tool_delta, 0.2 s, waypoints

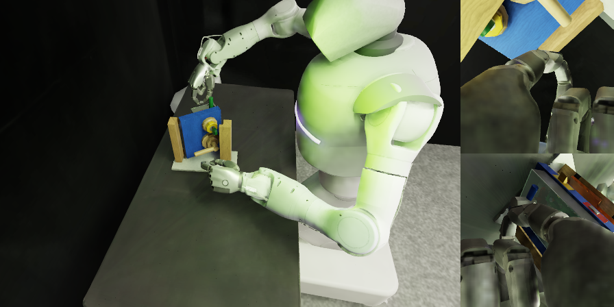R -115 683 971, 20 90 -38, 98 -17 13, 0, tips -43 -89 189, -42 -92 190, -29 -73 101, -9 -76 96, 11 -84 87. L -78 712 652, -48 34 81, -87 -4 -50, 0, tips -37 93 186, -39 98 187, -23 80 98, -2 81 92, 15 86 84. Camera 826, 0 72 70, 100 0 0

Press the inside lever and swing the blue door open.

R500499497501500500540t496509506i498493504 L501501495500500500540t495492506i498508504m500500500
